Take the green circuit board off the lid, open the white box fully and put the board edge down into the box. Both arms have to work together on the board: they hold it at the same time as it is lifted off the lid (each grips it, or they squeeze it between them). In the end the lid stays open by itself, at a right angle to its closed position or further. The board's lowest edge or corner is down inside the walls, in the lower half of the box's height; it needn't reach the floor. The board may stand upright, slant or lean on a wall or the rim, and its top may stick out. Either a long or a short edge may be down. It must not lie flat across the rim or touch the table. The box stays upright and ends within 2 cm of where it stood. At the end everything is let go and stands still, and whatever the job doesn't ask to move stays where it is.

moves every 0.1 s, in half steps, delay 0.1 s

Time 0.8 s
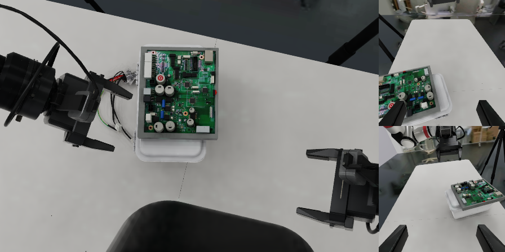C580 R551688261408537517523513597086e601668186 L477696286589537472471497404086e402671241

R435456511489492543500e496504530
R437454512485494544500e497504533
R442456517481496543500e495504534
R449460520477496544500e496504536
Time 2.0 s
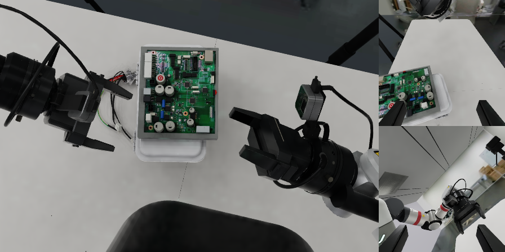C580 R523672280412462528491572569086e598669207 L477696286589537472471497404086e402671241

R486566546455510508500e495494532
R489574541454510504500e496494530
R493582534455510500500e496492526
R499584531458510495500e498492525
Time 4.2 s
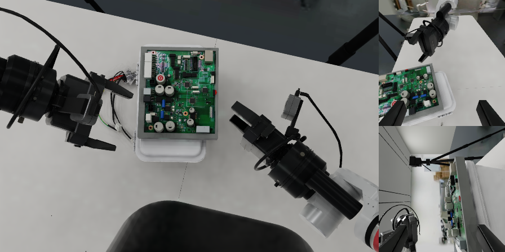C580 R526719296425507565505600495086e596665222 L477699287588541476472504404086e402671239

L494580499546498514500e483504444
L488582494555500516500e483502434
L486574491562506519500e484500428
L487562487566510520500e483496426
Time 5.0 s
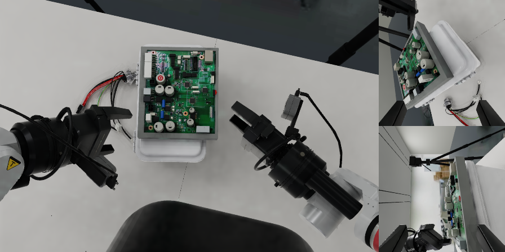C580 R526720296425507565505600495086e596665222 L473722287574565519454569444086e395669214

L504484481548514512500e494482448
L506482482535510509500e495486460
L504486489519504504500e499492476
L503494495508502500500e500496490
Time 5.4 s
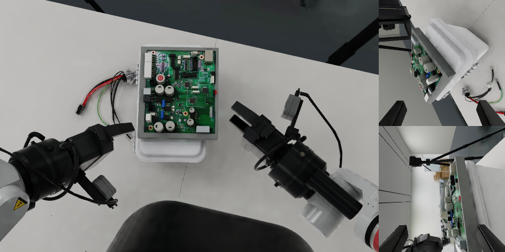C580 R526720296425507565505600495086e596665222 L473719284571562533444578472086e394666205

hold
hold
hold
hold
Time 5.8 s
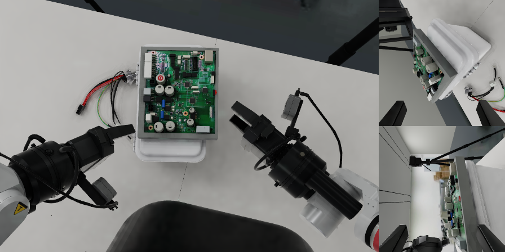C580 R526720296425507565505600495086e596665222 L474719283571562534444579474086e394666204

R498510502500500498493 L502508502498500500490
R497520505500500498493 L505516503498498500490
R495524505500500500489 L509518502500500500485
R495524505500500500492 L509518502500500500490
R495524505500500498466 L509518504500500500464
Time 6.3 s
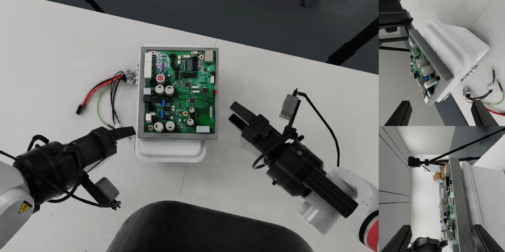C580 R526723297425507565505600495077e593667223 L474721283571562533444578473073e395667204

R495524505502498498469 L510518506500500500469
R493524506502498500482 L512516506500500500482
R493526506 L514514507
R488520509 L514512507
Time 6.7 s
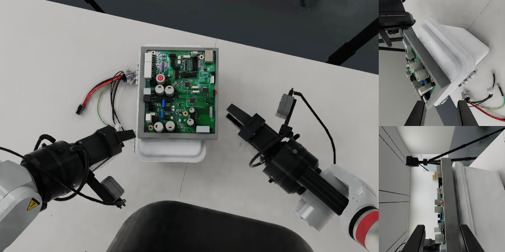C580 R525728298424507565506600495043e588670225 L476726284571562533444578473038e397670205

R484516512 L514512507
R481508515 L516512507
R481504517 L516512509
R481502517 L516512509
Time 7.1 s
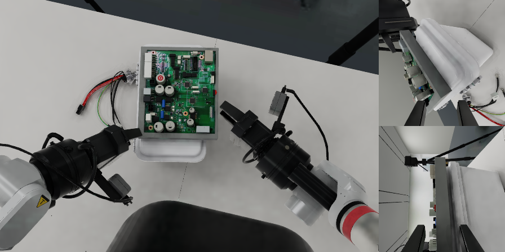C580 R522731300424507565506600495043e582672226 L479728285571562533444578473038e400672206

R481502517 L516512507
R481502515 L518512506
R479502517 L516512507
R488502509500500498460 L509506504500500500462
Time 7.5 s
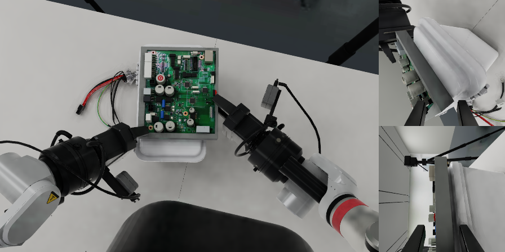C580 R518731304424507565506600495043e578673229 L482730287571562533444578473038e403675208

R497502503500500498460 L504502501500500500462
R502500500500500500473 L502500500500500500469
R500498500500500500478 L502502500500500500469
R500498500500500500478 L500502500500500500469
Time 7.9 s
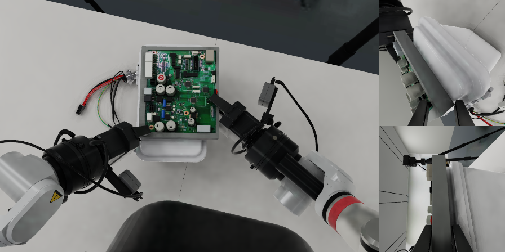C580 R517732305424508565507600495024e577673230 L483731288571562534444579473032e404676208

R500500500498500500478
R500490500 L500494498
R500482500 L500486498498500498490
R498472500 L500478498
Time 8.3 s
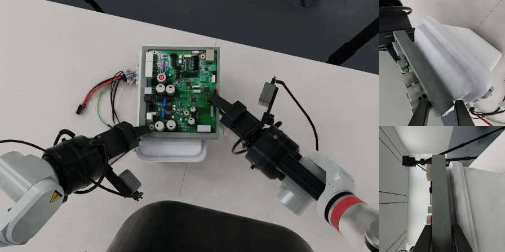C580 R517731305424509565507600494024e578673229 L483731288571562534445579473032e404676208

R498468502 L500472500498502498490
R498466502 L500472500498502498490
R498464502 L500472500499500496490
R497462503 L500470500499500496490
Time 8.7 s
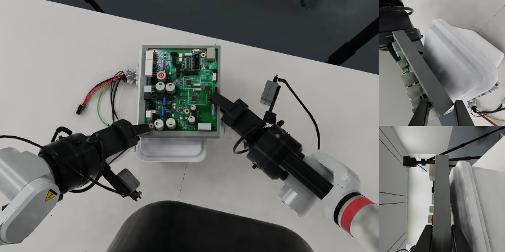C580 R517726305425510565507600493023e584670229 L483725287572561532446579471031e403675208

R497464503 L498470500
R498464502 L498470502498502498490
R498464500 L498470500497500497490
R498464500 L498472502
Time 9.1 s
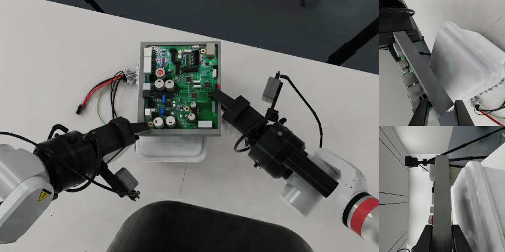C580 R517720305425510565507600493023e589667228 L483720287574560531448580470031e401674209

R496476501 L498482502500500498514
R496488501 L497494503500500500514
R498494500 L497498503500500500512
R498494502
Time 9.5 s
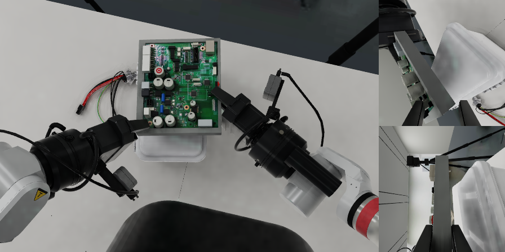C580 R517717305425509565507600494023e591665227 L483717287574559531449580469043e401674209

R498494502
R498494502
R498496500
L500500500508498488500
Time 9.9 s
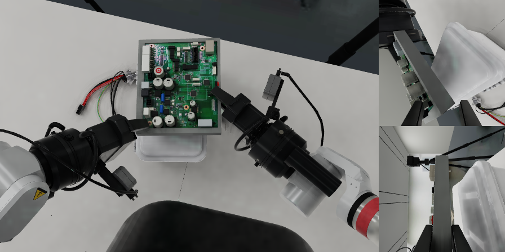C580 R517717305424509565507600494023e591665227 L483717287574560531449580469043e400673209

L498502500515496474500
L497512495511494469500
L501510494508496473500
L498510498505496485500
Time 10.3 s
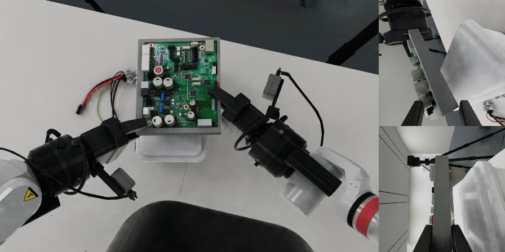C580 R517716305424509565507600494023e591665227 L484716288582544537463590476043e396670209

L501506504510492479500e558542442
L505504503513492468500e611568411
L507500505514490462500e624566425
L505500511512488464500
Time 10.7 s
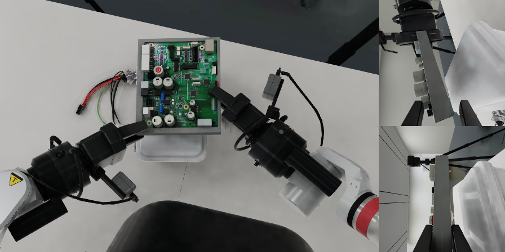C580 R517716305424509565507600494023e591665227 L485717288588524542481597485043e407676201

L509498510513490466500
L510496510513492468500
L508498506508494480500
L503500503502496491460e500502508
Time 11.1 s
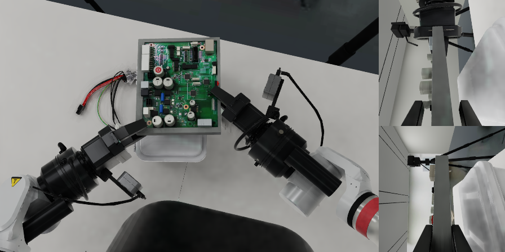C580 R517716305424509565507600494023e591665227 L486717289588502548501600494043e423684197

L500498500502500498460e487498505
L502502498500502500470
L502502500500500500476
L502502500500500500476
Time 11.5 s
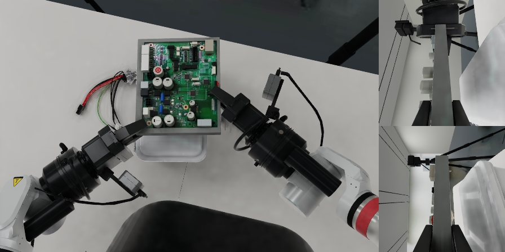C580 R517716305424509565507600494023e591665227 L486717290587498549505600495025e424684199

L502500500500500500476
R502490500 L502490500
R502480500 L502480500
R500474500 L500476498
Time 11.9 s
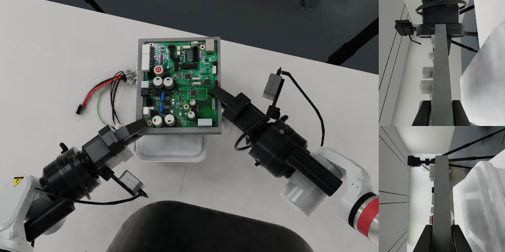C580 R517715305424509565507600494023e592665227 L486716290587498549505600495025e423684198

R498476500 L500476498e467486499
R500486500 L500484498e470490503
R500496500 L500494498
hold
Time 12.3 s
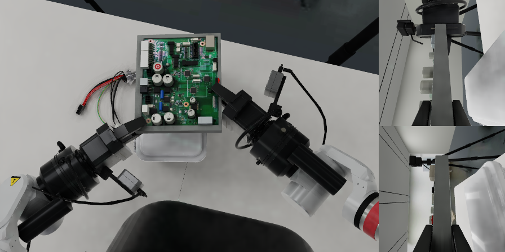C580 R517711305424509565507600494023e594663227 L486712290587498549505600495025e419682198

hold
R500500500500500500519
R500500500500500500519
R500500500500500500515
hold
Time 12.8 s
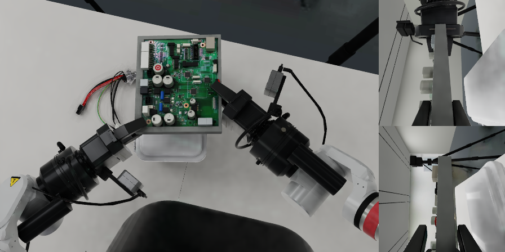C580 R517711305424508565506600495039e594663227 L486712289587498549505600495025e419682198

hold
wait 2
R504502499500500500507 L490498500
R506502499500500500507 L480498501
R515506495500500500513 L473492500
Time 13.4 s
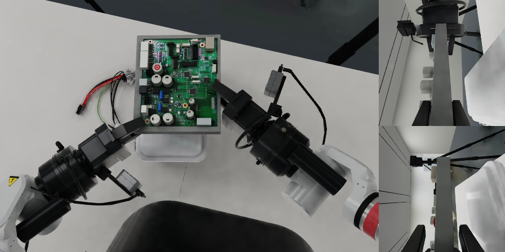C580 R517711305424508565506600495044e594663227 L485712290587498549505600495025e418682198

R524508490500498498510 L475486498
R519508492500498498506 L487488499
R511514502498498498511 L487488499
R506524507495496497510 L481484498e475488499
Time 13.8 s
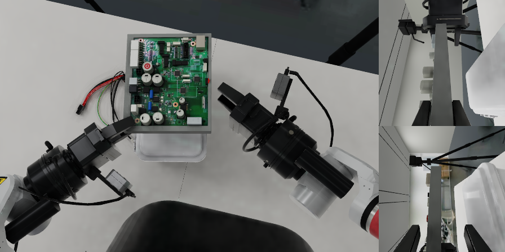C580 R520712304424509564506600494055e595662226 L481710290587498549505600495025e416680197

R504526507495496497505 L479482499e473486500
R502524508495496497509 L481484498500500500490
R500528510495496497509 L481482498
R500526510497496497505 L480482501502500498490
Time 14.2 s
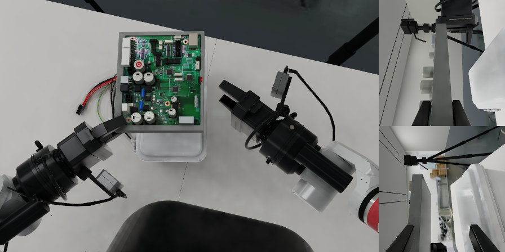C580 R521717306422512562508599490071e592662230 L477706289587498549506600495025e411678196

R500524508497496497508 L481482498
R502522508498496498508 L484484500
R499520506498496498500 L484484500
R499518504 L485486499
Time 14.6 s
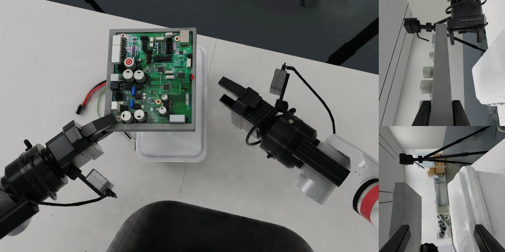C580 R521722307421515560509599488080e589663233 L474703289587497549507600495025e409676196

R499516504498498498505 L487488499
R498516502498498498505 L489488498
R497514503 L489488498
R496512501 L490490500
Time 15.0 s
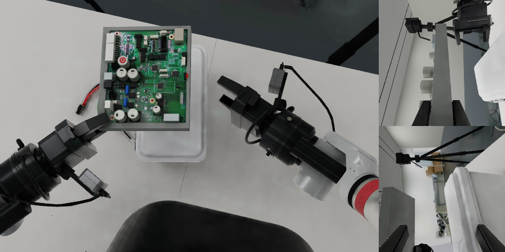C580 R521725308421516558510599486085e586664234 L471700289587496549507600495025e407675195

R496512501498498498500 L490492500502500500490
R498512500 L492492500
R498508502 L494496499
R496506501 L494496499
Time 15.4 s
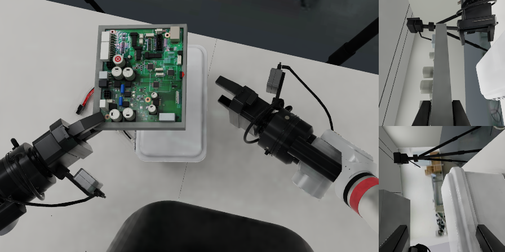C580 R520728309420517558511598485085e583665235 L469699289587496549507600496025e406674194

R496506499 L494494499
R496506499 L494494499
R498508498 L494494499
R498508498 L494494499
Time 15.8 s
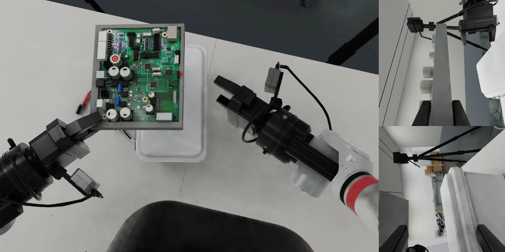C580 R520728309420517558511598485085e581666235 L468698289587496549507600496025e406673194

R497508497 L496494499
R497508497 L496496499
R497508497 L496496499
R497508497 L494494499
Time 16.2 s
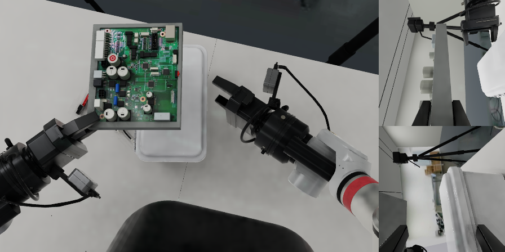C580 R519729310420517558511598485085e580667236 L467697289587496549507600496025e405672194

R495508497 L494494501502500498490
R497508497 L494494501
R497508497 L496496501
R497508497 L496496501
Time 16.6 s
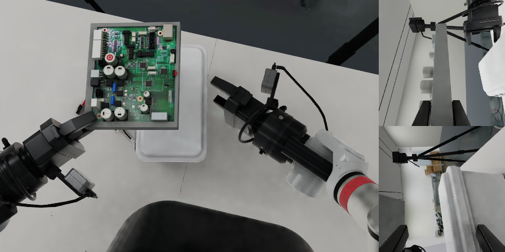C580 R518730310420517558511598485085e579668236 L466696289587495549508600497025e405672194

R497506497 L496498499
R500504498
R502504498
R502504498
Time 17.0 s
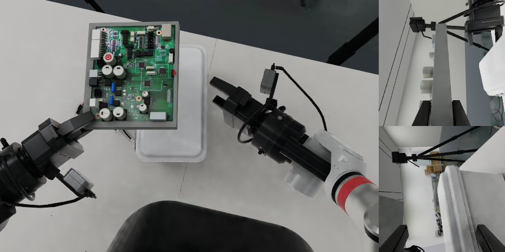C580 R518731310420517558511598485085e578668236 L466696289587495549508600497025e405672194

R499502496
R500502498
hold
hold
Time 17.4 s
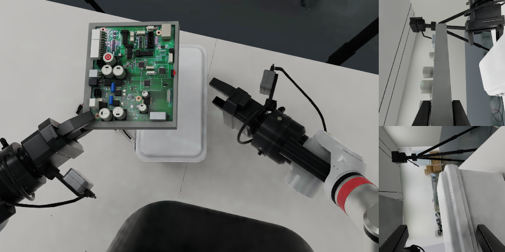C580 R518731309420518557511598485085e578668236 L466695289587495549508600497025e405672194

hold
hold
R491502498 L492492500
R485504499 L484484500
R485504499 L482480500
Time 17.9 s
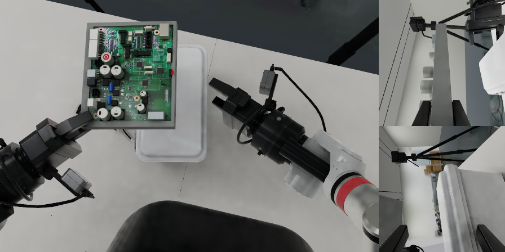C580 R517732309420518557511598485085e577668236 L465695289587495549508600496025e404671193

R488500503 L484480500502502498490
R491498504 L484480500
R490496502 L482480500
R492492502 L479480499
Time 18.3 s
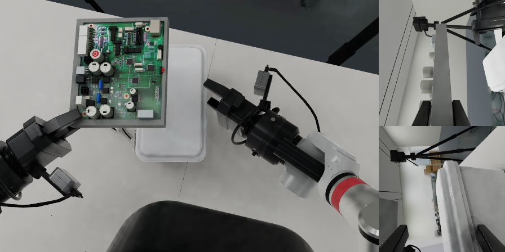C580 R515732309420518557511598485085e576669236 L461691289587494549509600497025e402669193

R494490501 L481480498502500498490
R497486503 L481480498
R497482505 L482480500
R495478505 L482480500
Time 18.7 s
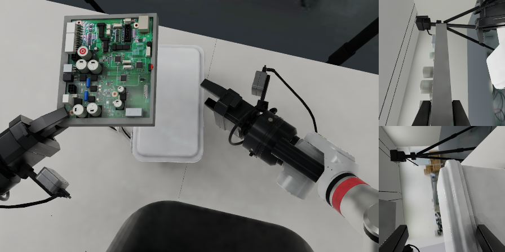C580 R513731308420518557511598485085e578668236 L457687289587492549510599497025e400667192

R495476505 L483480498
R493472506 L481480498502500498490
R493468506 L481480498
R491466504 L480482501
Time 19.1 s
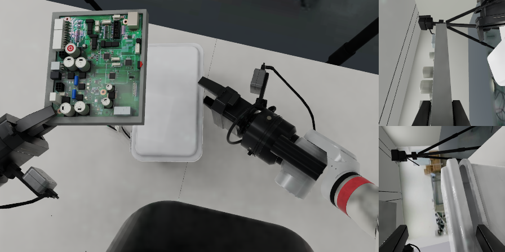C580 R512727309420518557511598485085e581666236 L453683288587491549511599498025e398665191

R491468504500500500500 L480480501
R493474506 L485482499
R493474506500500498500 L485484499502500498490
R489472507 L483480498
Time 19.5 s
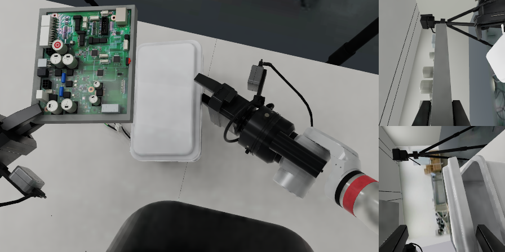C580 R510722309420519557512598484085e585663236 L449680288587491549512599498025e397663191

R489470507500500498500 L480482501
R487470505 L482482500
R487470505500500498500 L482480500
R485470505 L479478499502502498490
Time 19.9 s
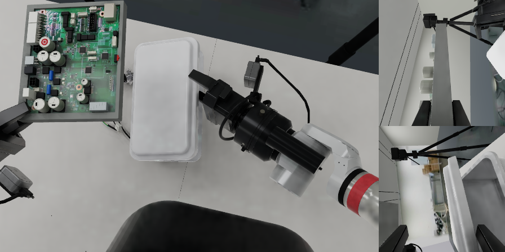C580 R507717309420521556514598483085e587661236 L445676288586490549513599498025e395661190

R487474505500500498500 L484482500e500498498
R485474505 L488490501
R483474506500500498500 L490492500
R482474504497500497500 L490492500
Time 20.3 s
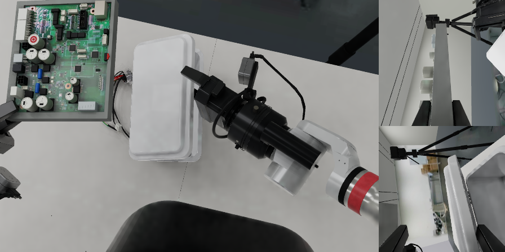C580 R504713309420523556515597482085e589660236 L442673288587489548513599499025e395660190

R482474504 L490492500
R488480503 L494494501
R486484503500502498500
R480482502
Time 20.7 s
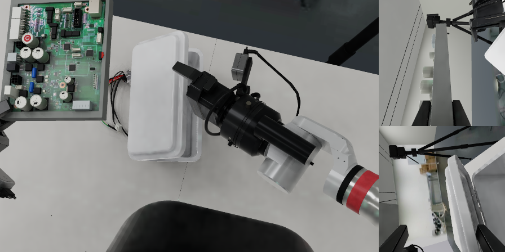C580 R501709309421525556517597481086e589659236 L441672288587489548514599499025e394659190

R474476502498500500500
R476480503498500498500
R484484504
R482486502498500500500
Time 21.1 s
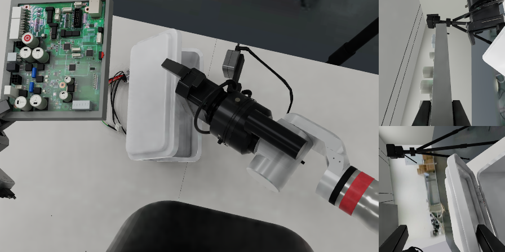C580 R497705310422528556519596480086e588662234 L440672288587489548514599499025e394659190

R478486501498500498500
R472482502498500498500
R474482502
R482486502500500498500
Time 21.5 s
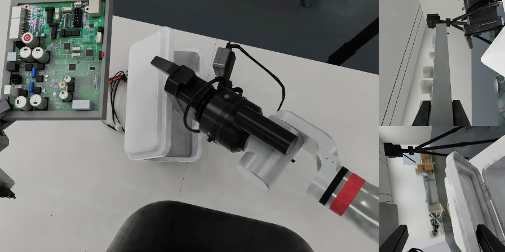C580 R492703310422530555521595478086e585665233 L440671288587489548514599499025e394659190

R482490502
R478490503500500498500
R472488502498500498500
R472486502498502498500
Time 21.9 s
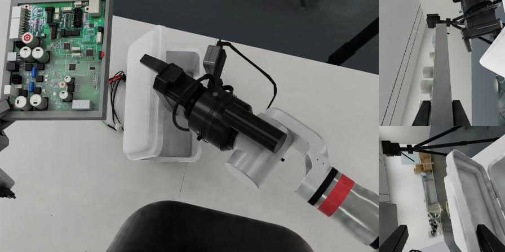C580 R488702310422532554523595477086e582669232 L440671288587489548514599499025e394659190

R480490502
R480492502498500498500
R478496503
R472492504
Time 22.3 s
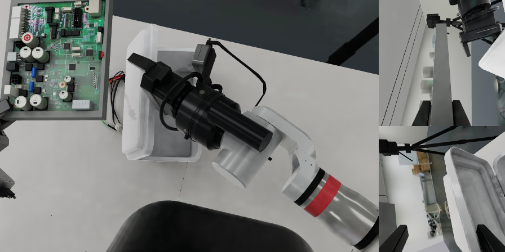C580 R483700310423534554524594475086e577671232 L440671288587489548514599499025e394659190

R472494504499500496500
R482494504
R480496504
R477498505498502498500
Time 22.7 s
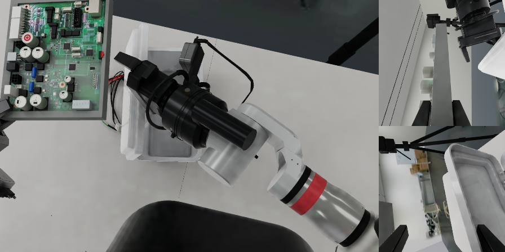C580 R478700310424536554526593475086e572673233 L440671288587489548514599499025e394659190

R470498503
R472498504
R482500502500500498500
R482502504
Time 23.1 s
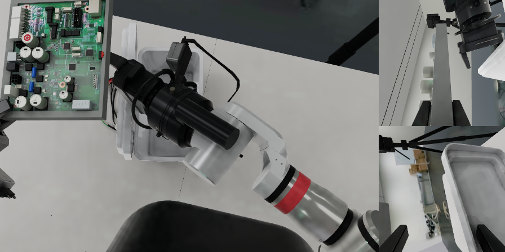C580 R472700310424537554527593473086e567674233 L440671288587489548514599499025e394659190

R479502505
R472504502
R472504502
R493498495e501496506
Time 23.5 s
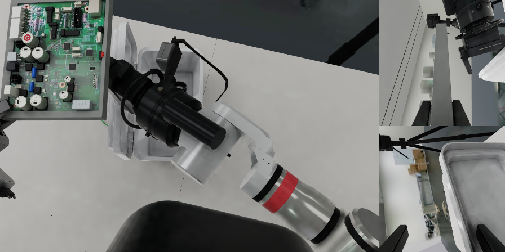C580 R468701311424538554527592473086e563675234 L440671288587489548514599499025e394659190

R514490489e523494501
R524488486
R523488484
R526490486
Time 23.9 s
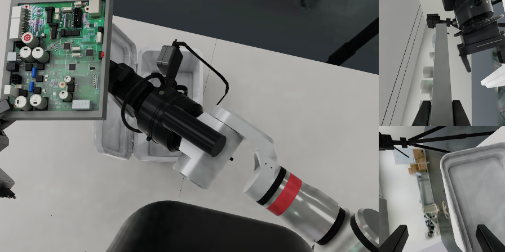C580 R469699308424537553527593474086e566674234 L440671288587489548514599499025e394659190

R524490488
R524496490500496502500 L506510499
R527500494503492503500 L512522499
R530502495505490503500 L516528500
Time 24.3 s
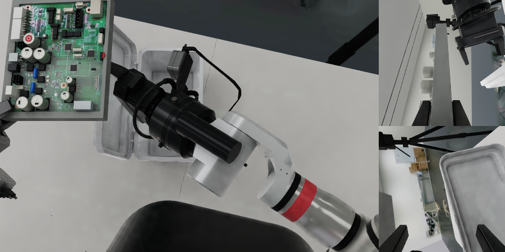C580 R474698305423536552526593474086e572674232 L441673288587489548513599499025e394659190

R524502497505492503500 L513522501
R524502497505492503500 L513522501
R525502494505490503500 L515524501
R530504497504488501500 L515526501
